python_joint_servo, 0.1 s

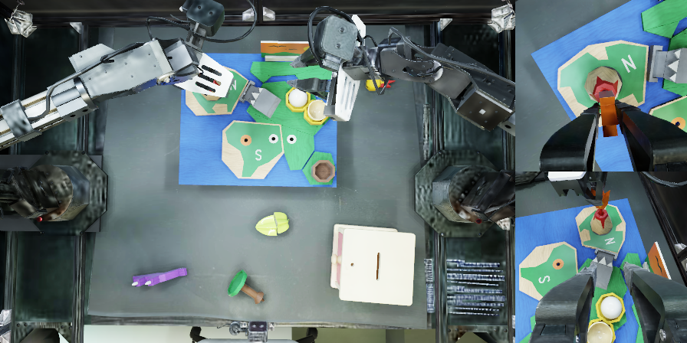R joints -37 -13 21 38 37 -47, 202 -65 275, 15 79 -59, 98 -19 -1, 23. L joints 27 6 2 10 69 -42, 226 105 186, 24 -13 -96, -41 -91 2, 11. Camera 6 -14 861, 5 2 -100, 0 -100 -2
right.servo_j([-0.654, -0.228, 0.360, 0.658, 0.639, -0.814])
right.gripper.move(0.023)
left.servo_j([0.472, 0.097, 0.036, 0.177, 1.201, -0.728])
left.gripper.move(0.011)

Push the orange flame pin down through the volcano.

left.servo_j([0.472, 0.097, 0.050, 0.178, 1.185, -0.727])
left.gripper.move(0.000)
